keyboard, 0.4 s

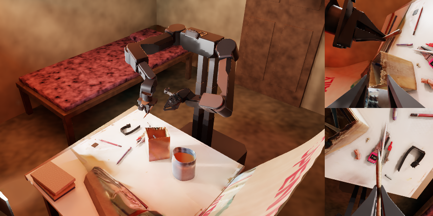R -88 1046 1490, -5 100 2, -92 -5 38, 6. L 20 1041 1527, -73 15 -66, -17 91 38, 31. Camera 1255, 0 56 83, 100 0 0

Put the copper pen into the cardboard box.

R> x6 L> a20 f8 w22 k9 e2 j2
